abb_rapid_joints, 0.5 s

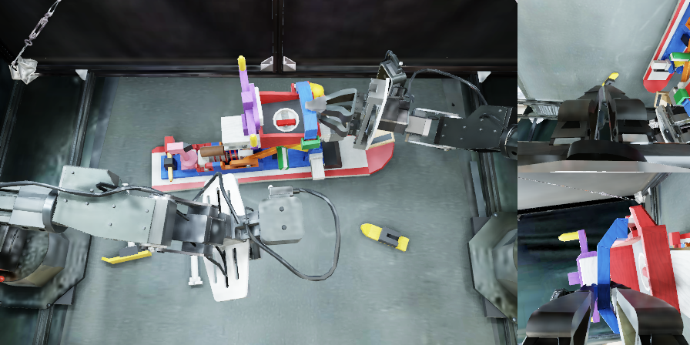R joints -42 -2 47 142 51 -57, 215 -58 228, 22 98 -3, -12 0 -99, 10. L joints -5 0 2 8 62 -16, -13 21 242, 8 -45 -89, 99 15 2, 0. Camera -127 -7 849, 35 5 -94, 3 -100 -4
T_ROB_R: MoveAbsJ [-42.5,-1.7,47.1,142.1,51.4,-57.2], vmax, fine, tool0;
T_ROB_R: g_MoveTo 10.1;
T_ROB_L: MoveAbsJ [-5.0,-0.1,1.9,8.0,62.0,-16.0], vmax, fine, tool0;
T_ROB_L: g_MoveTo 0.0;

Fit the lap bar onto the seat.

T_ROB_R: MoveAbsJ [-42.2,0.8,48.4,145.0,55.9,-64.6], vmax, fine, tool0;
T_ROB_R: g_MoveTo 0.0;
